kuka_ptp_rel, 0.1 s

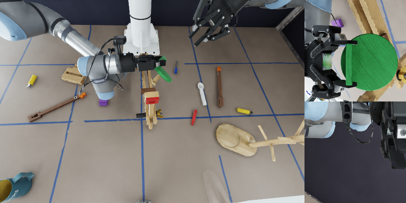R joints 33 -37 51 40 111 -8, 453 87 312, -1 100 8, 84 -3 55, 65. L joints -49 -105 -126 -130 -115 114, 457 179 415, 39 -66 -64, 38 75 -54, 32. Camera 807 5 703, -41 7 -91, 6 100 5

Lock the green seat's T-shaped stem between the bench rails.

R: GRIP(25.0)
L: PTP_REL {A1 2.80, A2 -0.61, A3 1.07, A4 -0.45, A5 2.80, A6 0.07}
L: GRIP(31.5)
